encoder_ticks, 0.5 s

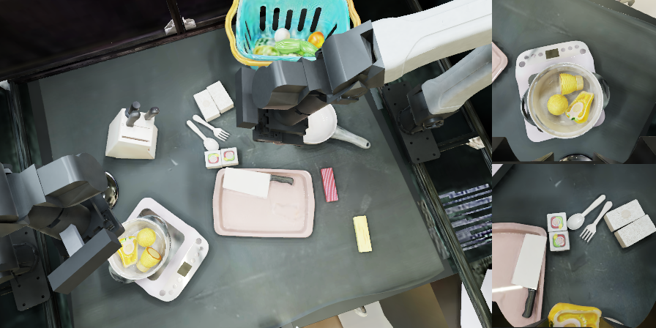R joints -6 88 65 -42 3 8, 59 -142 113, 13 41 -90, 95 -31 -1, 52. L joints 2 75 61 -69 23 70, -8 240 135, -38 -14 -91, -39 92 2, 46. Camera -116 -4 723, 21 -8 -97, -34 -94 0
1980,3046,2790,1566,2082,2134,52,2071,2901,2742,1258,2308,2849,46

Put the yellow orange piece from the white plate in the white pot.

2049,3127,2911,1626,2126,2184,42,2241,2874,2657,1248,2268,3052,46
